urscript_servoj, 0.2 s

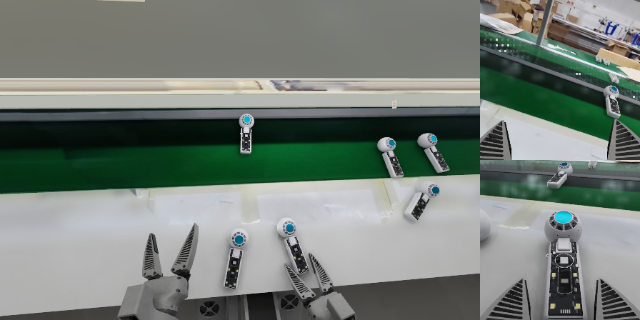R joints -151 -8 -7 -152 -8 -16 4, 259 -124 26, 80 22 -56, 26 -97 -1, 80. L joints 141 -18 -10 -167 -18 32 -12, 358 252 160, 93 -2 -36, 11 -94 33, 119. Camera 288 116 758, 42 -9 -90, -6 -100 7
servoj([-2.6283, -0.1461, -0.1303, -2.6612, -0.1435, -0.2737, 0.0717]) # right
rq_move(85) # right
servoj([2.4548, -0.3108, -0.1673, -2.9175, -0.3065, 0.5529, -0.2081]) # left
rq_move(2) # left

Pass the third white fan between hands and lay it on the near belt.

servoj([-2.6179, -0.1470, -0.1265, -2.6565, -0.1460, -0.2802, 0.0718]) # right
rq_move(169) # right
